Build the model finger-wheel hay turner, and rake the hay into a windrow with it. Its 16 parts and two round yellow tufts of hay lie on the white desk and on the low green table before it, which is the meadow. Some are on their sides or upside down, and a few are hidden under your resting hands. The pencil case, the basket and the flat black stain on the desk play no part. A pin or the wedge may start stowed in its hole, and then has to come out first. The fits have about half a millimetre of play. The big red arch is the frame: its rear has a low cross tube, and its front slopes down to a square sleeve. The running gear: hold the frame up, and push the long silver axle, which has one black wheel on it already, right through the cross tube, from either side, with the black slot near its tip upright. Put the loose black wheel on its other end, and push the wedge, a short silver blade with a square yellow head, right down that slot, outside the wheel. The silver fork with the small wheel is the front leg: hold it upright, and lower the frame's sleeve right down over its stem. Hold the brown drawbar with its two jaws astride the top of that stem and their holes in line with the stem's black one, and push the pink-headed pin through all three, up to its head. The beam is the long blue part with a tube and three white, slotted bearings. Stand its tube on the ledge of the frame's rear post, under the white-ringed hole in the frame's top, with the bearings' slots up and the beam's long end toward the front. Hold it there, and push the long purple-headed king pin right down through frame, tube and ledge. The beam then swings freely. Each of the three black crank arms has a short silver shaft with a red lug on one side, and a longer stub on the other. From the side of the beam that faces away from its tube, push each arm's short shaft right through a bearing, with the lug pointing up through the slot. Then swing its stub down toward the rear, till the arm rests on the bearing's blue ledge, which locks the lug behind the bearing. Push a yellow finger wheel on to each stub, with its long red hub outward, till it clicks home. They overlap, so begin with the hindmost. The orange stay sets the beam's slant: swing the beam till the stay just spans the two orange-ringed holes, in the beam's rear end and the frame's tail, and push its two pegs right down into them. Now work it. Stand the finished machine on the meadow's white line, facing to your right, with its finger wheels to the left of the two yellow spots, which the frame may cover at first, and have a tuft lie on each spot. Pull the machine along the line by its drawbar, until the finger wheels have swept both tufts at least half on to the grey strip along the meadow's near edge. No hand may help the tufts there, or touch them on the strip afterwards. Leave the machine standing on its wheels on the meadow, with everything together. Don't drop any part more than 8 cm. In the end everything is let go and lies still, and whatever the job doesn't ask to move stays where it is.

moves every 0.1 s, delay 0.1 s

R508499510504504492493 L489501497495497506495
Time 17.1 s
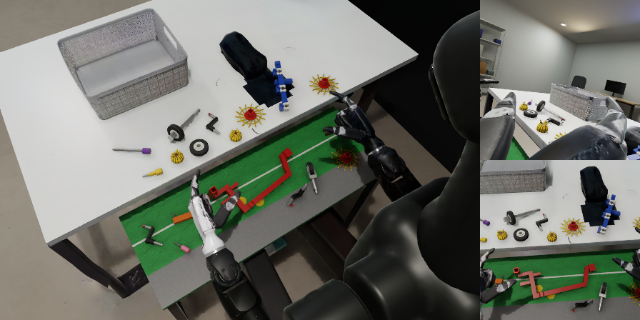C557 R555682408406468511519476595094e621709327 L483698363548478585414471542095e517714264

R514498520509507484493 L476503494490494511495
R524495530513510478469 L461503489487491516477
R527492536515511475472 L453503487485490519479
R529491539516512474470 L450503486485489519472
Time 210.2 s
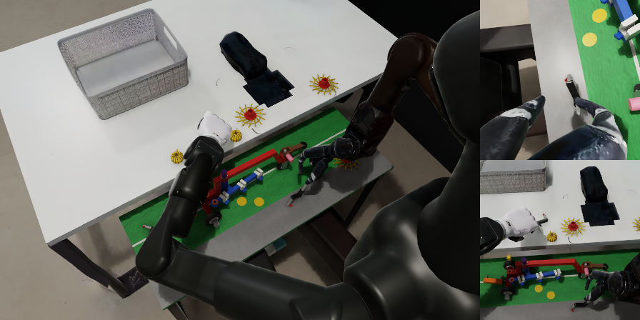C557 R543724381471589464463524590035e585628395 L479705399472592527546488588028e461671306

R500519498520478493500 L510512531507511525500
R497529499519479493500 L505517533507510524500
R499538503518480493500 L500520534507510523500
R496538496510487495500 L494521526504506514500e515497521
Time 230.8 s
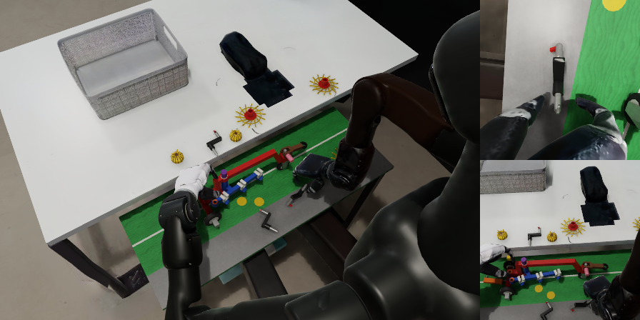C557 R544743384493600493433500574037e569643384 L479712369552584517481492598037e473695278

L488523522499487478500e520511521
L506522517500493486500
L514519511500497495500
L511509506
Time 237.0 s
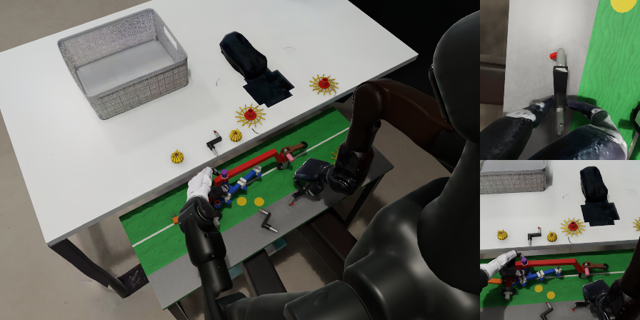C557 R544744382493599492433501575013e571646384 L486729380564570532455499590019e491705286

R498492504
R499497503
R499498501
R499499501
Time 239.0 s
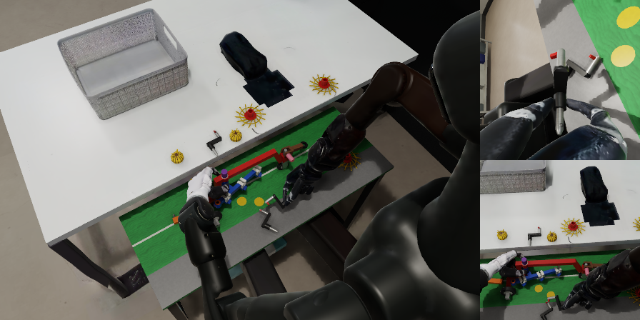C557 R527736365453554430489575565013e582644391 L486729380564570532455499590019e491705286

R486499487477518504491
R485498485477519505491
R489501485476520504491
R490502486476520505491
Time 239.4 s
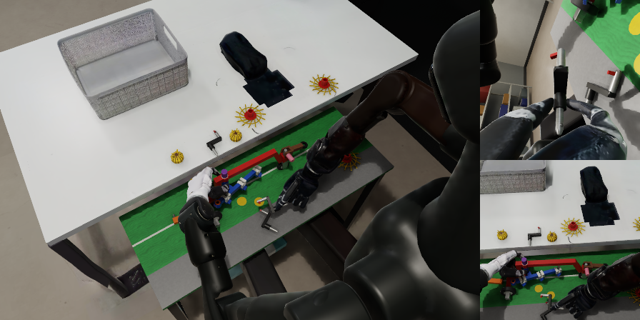C557 R521734361434530431497590543013e585650391 L486729380564570532455499590019e491705286

R489503486476520505491
R489503486476521505491e512531491
R488503485477521505491e512532489
R486502484478520506491
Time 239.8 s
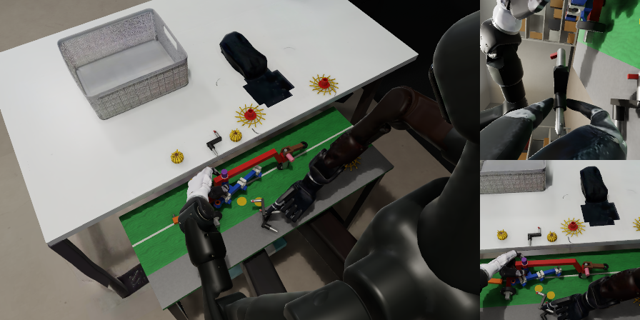C557 R515733357414504449497599512013e591661389 L486729380564570532455499590019e491705286

R485502485477521506491
R485504484478522505491
R483504484478522506491
R480503486479522506491
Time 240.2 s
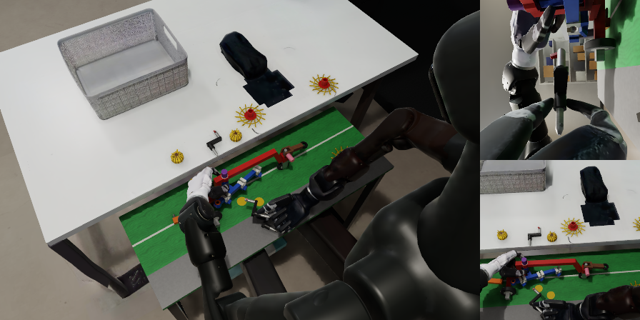C557 R506730355403482484485597482013e595675381 L486729380564570532455499590019e491705286

R477504488480523506491
R479504493486515504491e500532468
R481505495492506501491e497522475
R487508499496502499491
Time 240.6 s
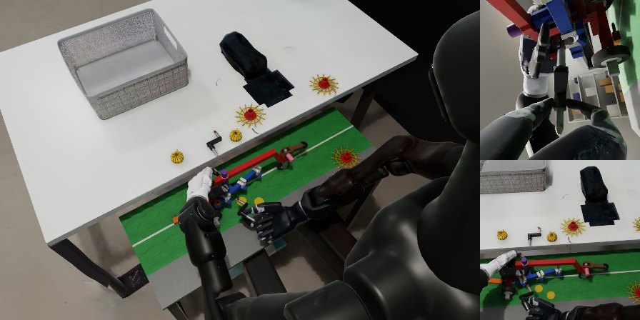C557 R498730355404475510474591469013e595685373 L486729380564570532455499590019e491705286

R489505502
R492501501
R496499499
R498498497
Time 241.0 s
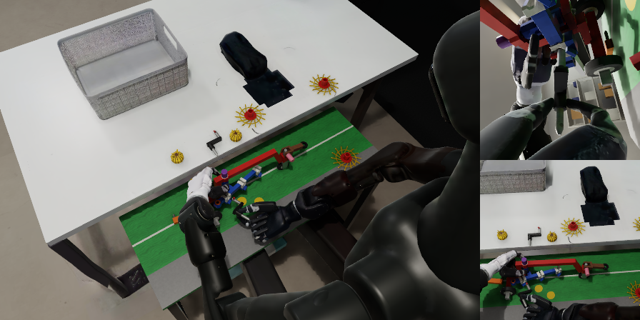C557 R495733357403477512475591468013e593687370 L486729380564570532455499590019e491705286

R499499498
R499499498
R499499498
hold
Re507510491
Re514519482
R504506497e516525474
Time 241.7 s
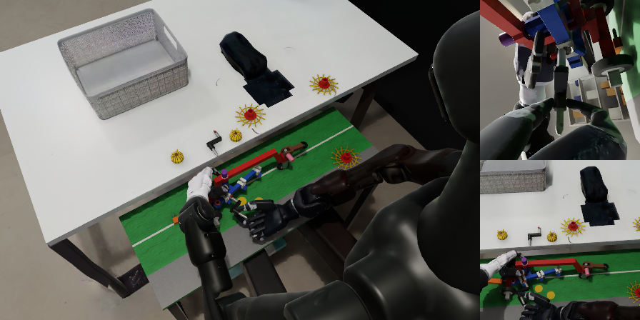C557 R493730358404475511473591469013e594688368 L486729380564570532455499590019e491705286

R505508496e515526469
R504509496e511521472
R505510496
R504507499
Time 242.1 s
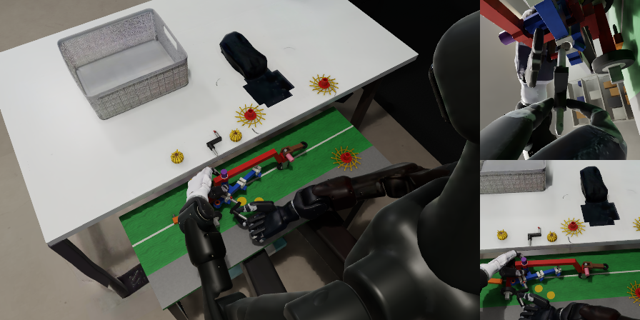C557 R494730356404475512472590466013e598695361 L485729380564570532455499589019e491705286

R502502504
R501501505
R501500503
R501500502
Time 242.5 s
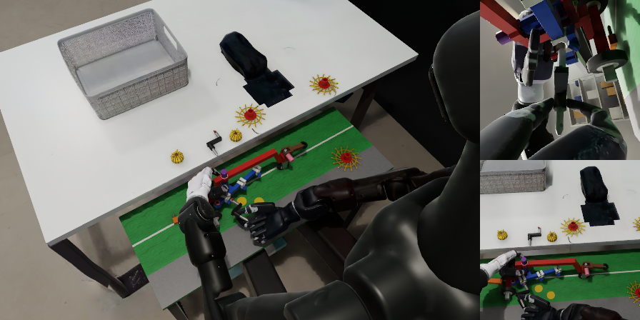C557 R494732356404476511474591467013e599696359 L485729380564570532455499589019e491705286

hold
hold
hold
hold
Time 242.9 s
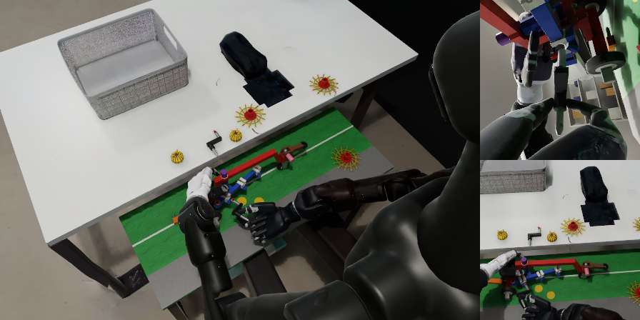C557 R495732356403476511474591467013e599697359 L485729380564570532455499589019e491705286

hold
R497498500501501498491
R495496499501503495491
R495495499501502498491
R497496498
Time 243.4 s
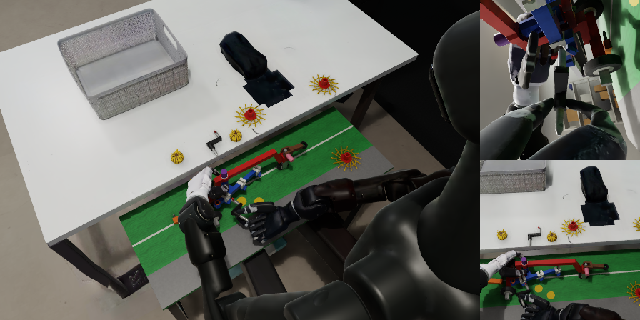C557 R494732356403481513478592469013e599697359 L485729380564570532455499589019e491705286

R497499501
R496499503e494494508
R494498504e492492509
R492496508
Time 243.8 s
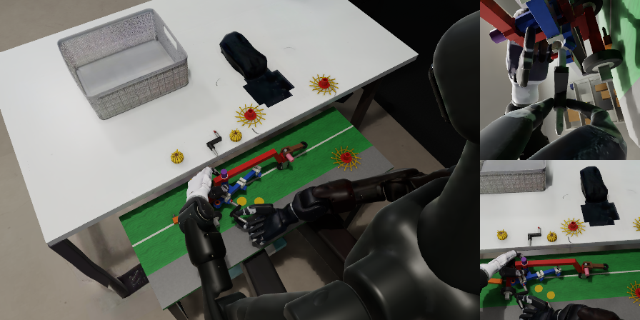C557 R493732355403480512477592468013e597696359 L485729380564570532455499589019e491705286

R492496509
R493497505
R495498503
R497497503
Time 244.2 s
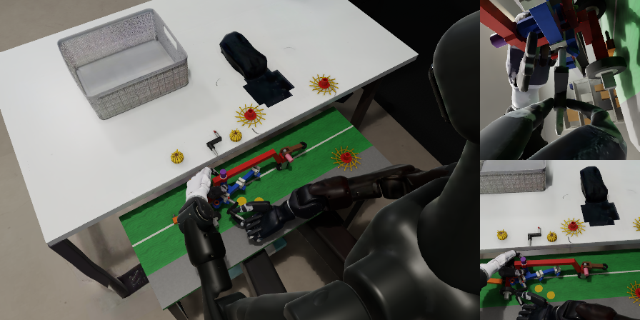C557 R491732357403480512477592469013e595695360 L485729380563570533455499589019e490705285

R498498502 L502501501
R498498502 L502501501
R498498502 L502500500
R498498501
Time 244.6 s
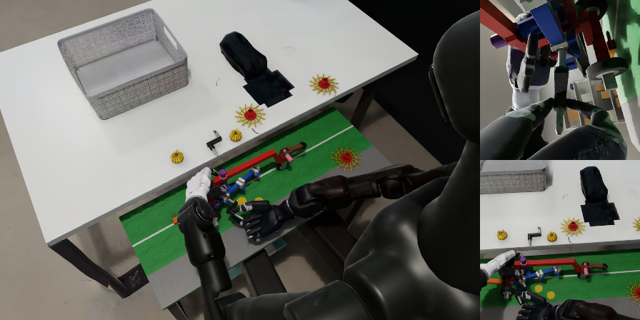C557 R491731357403480512477592469013e595694360 L485729380564570533455499589019e490705285

hold
hold
hold
hold
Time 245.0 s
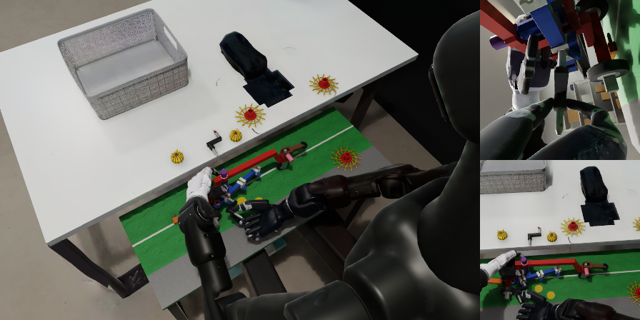C557 R490731358403480513477592469013e594694360 L485729381564570533455499589019e491705286

R497499502499500501491
R495499504499500503491
R494499505
R494500506
R493500505
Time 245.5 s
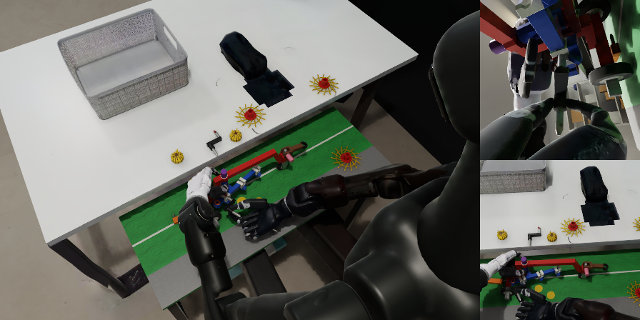C557 R489731359403478513474591468013e592694360 L485729381564570533455499589019e491705286

R493500504e489492506
R493499504e490491507
R493497506
R493498506
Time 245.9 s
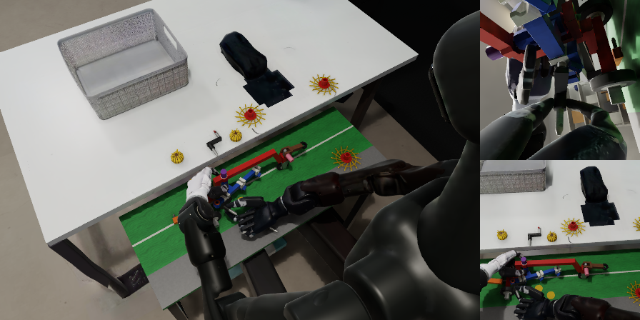C557 R486731361404477514474591468013e589691362 L485729380564570533455499589019e490705285

R493499505
R495499504
R497499504 L503500501
R499499504 L505501501
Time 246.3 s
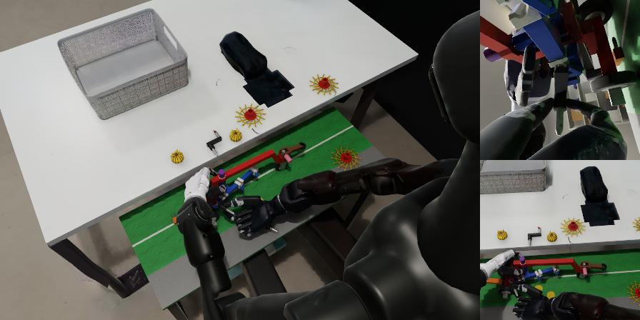C557 R485731361403477512475591468013e586690362 L484729380563570533454499589019e490705285

R499499504 L505500501
R499499504 L505500500
R499499504 L504500500
R499499504 L504500500
R499499504 L504500500
R499499504 L504501500
R499499504 L504500500
R499499504 L504500500
R499499504 L504500500
R499499504 L504500500
R497502502507502495491 L504500500
R494504501513502490491 L504500500
R495505501516501489491 L504500500
R496505501516500489491 L504501500
